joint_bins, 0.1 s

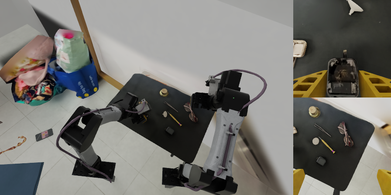R joints -13 77 98 -83 -6 -11, 275 -275 323, 48 0 -88, -1 -100 -1, 94. L joints -26 98 47 -5 23 30, 315 6 50, 28 -57 -77, -89 -45 1, 37. Camera -100 -32 930, 53 3 -85, 9 -100 2

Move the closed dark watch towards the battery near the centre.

128 128 128 128 128 128 255 127 129 126 130 127 127 73
